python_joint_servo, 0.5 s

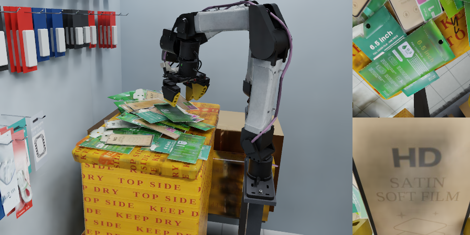R joints 23 90 66 -54 2 67, 295 -114 97, 20 4 -98, -68 -71 -17, 72. L joints -32 88 80 -76 0 6, 241 82 166, 8 -6 -99, -61 -79 -1, 94. Camera 76 1036 513, 18 -90 -39, -98 -20 0
right.servo_j([0.395, 1.579, 1.150, -0.940, 0.044, 1.166])
right.gripper.move(0.072)
left.servo_j([-0.556, 1.528, 1.392, -1.333, 0.001, 0.108])
left.gripper.move(0.094)

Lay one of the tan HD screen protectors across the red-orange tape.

right.servo_j([-0.068, 1.446, 0.949, -1.031, -0.081, 1.239])
right.gripper.move(0.067)
left.servo_j([-0.775, 1.880, 1.582, -1.149, -0.118, 0.033])
